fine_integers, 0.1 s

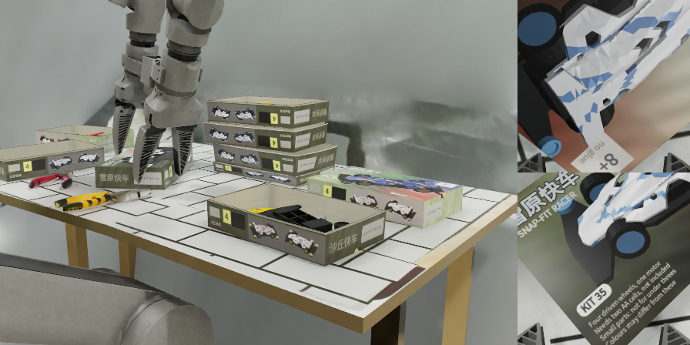R 429 148 36, 6 39 -92, 99 -16 0, 79. L 536 357 40, 3 21 -98, -98 21 1, 79. Camera -221 -655 267, 74 63 -22, 65 -76 0
42878,14752,3552,-21679,-18434,-4392,7925,53571,35686,4037,-18654,23132,2199,7888

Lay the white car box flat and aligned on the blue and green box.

43310,14831,3868,-21718,-18419,-4540,8022,54016,35738,4400,-18607,23059,2141,7980
